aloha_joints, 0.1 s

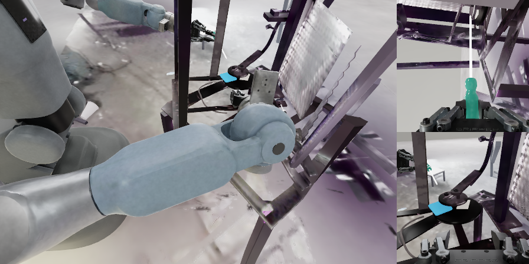R joints -5 55 -13 66 32 -17 -63, 641 -55 668, 23 88 -41, 97 -26 -1, 61. L joints 59 -23 -17 -87 25 -25 -6, 597 379 641, 87 -46 -15, -17 0 -99, 18. Camera 461 -521 1026, 5 67 -74, 100 -7 0
[1.024, -0.409, -0.292, -1.518, 0.436, -0.435, -0.109, 0.18, -0.080, 0.952, -0.235, 1.148, 0.566, -0.305, -1.095, 0.59]

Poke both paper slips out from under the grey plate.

[1.006, -0.418, -0.283, -1.508, 0.464, -0.443, -0.113, 0.00, -0.071, 0.964, -0.241, 1.138, 0.559, -0.303, -1.093, 0.59]
